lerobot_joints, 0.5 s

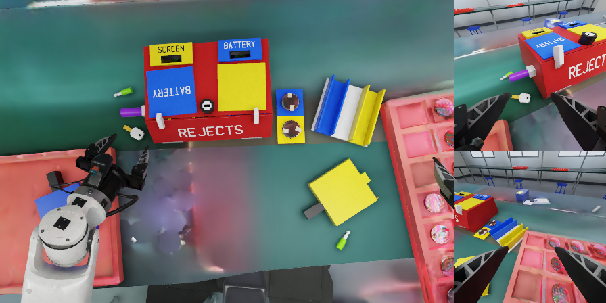R joints -104 -73 139 -113 -12 36 77, 356 -407 171, 76 31 -57, 37 -93 -1, 82. L joints 119 -60 -101 -121 -18 40 -17, 387 264 87, 73 -24 -64, -35 -94 -4, 75. Camera 301 -1 868, 9 5 -99, 0 -100 -5
{"right_j1.pos": -104.1, "right_j2.pos": -72.7, "right_j3.pos": 139.0, "right_j4.pos": -112.7, "right_j5.pos": -12.1, "right_j6.pos": 36.4, "right_j7.pos": 77.2, "right_grip.pos": 100, "left_j1.pos": 118.6, "left_j2.pos": -59.7, "left_j3.pos": -101.3, "left_j4.pos": -121.3, "left_j5.pos": -17.7, "left_j6.pos": 40.2, "left_j7.pos": -17.2, "left_grip.pos": 91}

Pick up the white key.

{"right_j1.pos": -104.1, "right_j2.pos": -72.7, "right_j3.pos": 139.0, "right_j4.pos": -112.7, "right_j5.pos": -12.1, "right_j6.pos": 36.4, "right_j7.pos": 77.2, "right_grip.pos": 100, "left_j1.pos": 111.2, "left_j2.pos": -51.8, "left_j3.pos": -98.1, "left_j4.pos": -112.3, "left_j5.pos": -18.9, "left_j6.pos": 44.0, "left_j7.pos": -24.0, "left_grip.pos": 91}
